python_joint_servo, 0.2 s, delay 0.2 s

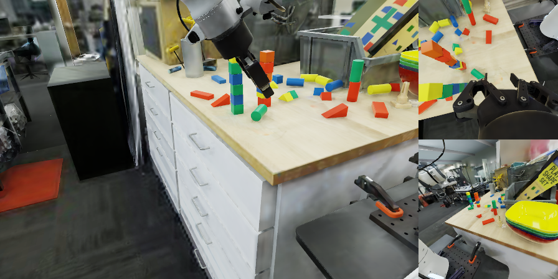R joints 20 13 19 -120 -27 104 -22, 415 212 111, -8 -55 -83, -96 27 -9, 67. Camera -91 565 300, 82 -33 -46, -40 -91 -6
arm.servo_j([0.357, 0.220, 0.325, -2.094, -0.463, 1.821, -0.382])
arm.gripper.move(0.067)

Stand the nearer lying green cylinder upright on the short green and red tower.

arm.servo_j([0.389, 0.257, 0.338, -2.212, -0.867, 2.002, -0.670])
